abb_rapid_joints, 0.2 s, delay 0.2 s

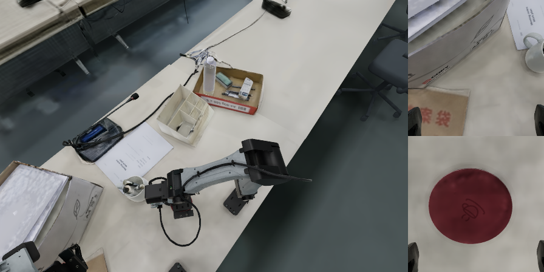R joints 50 87 54 -54 -1 -2, 163 -36 60, 1 4 -100, 78 -63 -2, 97. L joints 23 65 83 -76 18 27, 246 275 294, 57 -10 -81, -17 -98 0, 92. Camera 40 -7 830, 28 -34 -90, -75 -66 1
T_ROB_R: MoveAbsJ [49.7,87.4,53.8,-54.4,-0.7,-1.7], vmax, fine, tool0;
T_ROB_R: g_MoveTo 97.2;
T_ROB_L: MoveAbsJ [22.7,65.2,82.6,-76.4,18.5,27.5], vmax, fine, tool0;
T_ROB_L: g_MoveTo 91.6;

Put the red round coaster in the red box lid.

T_ROB_R: MoveAbsJ [50.5,89.6,52.4,-52.6,-0.2,-1.0], vmax, fine, tool0;
T_ROB_R: g_MoveTo 98.0;
T_ROB_L: g_MoveTo 92.0;
